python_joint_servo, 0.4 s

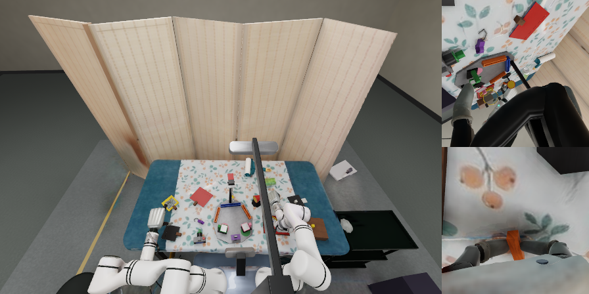R joints 70 -98 -26 -68 -12 61 -48, 489 -310 12, 8 -35 -93, 95 31 -4, 13, tips 2 97 110, -11 114 140, -15 84 77, -31 79 71, -50 84 67. L joints -5 -65 -4 -99 86 86 7, 342 371 208, 46 -70 -55, 84 15 52, 102, tips 35 67 144, 43 157 141, 39 79 81, 55 75 68, 71 79 61. Camera -112 74 1216, 70 -1 -72, -2 -100 -1
right.servo_j([1.215, -1.718, -0.449, -1.181, -0.214, 1.068, -0.843])
right.gripper.move(0.013)
right.move_thumb(0.002, 0.097, 0.110)
right.move_index(-0.011, 0.114, 0.140)
right.move_middle(-0.015, 0.084, 0.077)
right.move_ring(-0.031, 0.079, 0.071)
right.move_little(-0.050, 0.084, 0.067)
left.servo_j([-0.089, -1.143, -0.065, -1.721, 1.497, 1.505, 0.127])
left.gripper.move(0.102)
left.move_thumb(0.035, 0.067, 0.144)
left.move_index(0.043, 0.157, 0.141)
left.move_middle(0.039, 0.079, 0.081)
left.move_ring(0.055, 0.075, 0.068)
left.move_little(0.071, 0.079, 0.061)

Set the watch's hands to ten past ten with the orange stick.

right.servo_j([1.214, -1.718, -0.449, -1.179, -0.214, 1.068, -0.843])
right.gripper.move(0.033)
right.move_thumb(0.002, 0.095, 0.115)
right.move_index(-0.011, 0.121, 0.143)
